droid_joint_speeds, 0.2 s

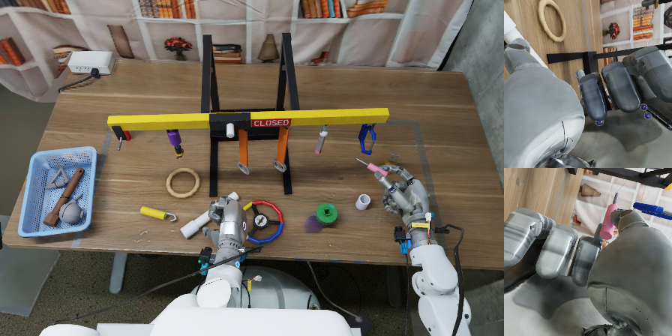R joints -95 -31 15 -116 38 4 -1, 467 -319 192, 60 80 0, -70 52 49, 11, tips -50 -151 232, -51 -170 232, -27 -142 137, -6 -144 132, 16 -145 128. L joints 71 37 51 -137 149 -3 -59, 375 111 116, 51 71 -49, 86 -44 26, 77, tips -59 126 228, -59 216 228, -21 153 128, -1 156 123, 20 157 118. Camera 0 -1 1015, 50 1 -87, 2 -100 0

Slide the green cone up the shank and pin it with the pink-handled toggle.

[0.00, 0.00, 0.00, 0.00, 0.00, 0.00, 0.00, 1.00, 0.000, 0.000, 0.000, 0.000, 0.000, 0.000, 0.000, 0.000, 0.000, 0.000, 0.000, 0.000, 0.000, 0.000, 0.000, -0.12, -0.29, 0.37, 0.32, 0.53, -0.15, 0.09, 0.16, 0.000, 0.000, 0.000, 0.000, 0.000, 0.000, 0.000, 0.000, 0.000, 0.000, 0.000, 0.000, 0.000, 0.000, 0.000]
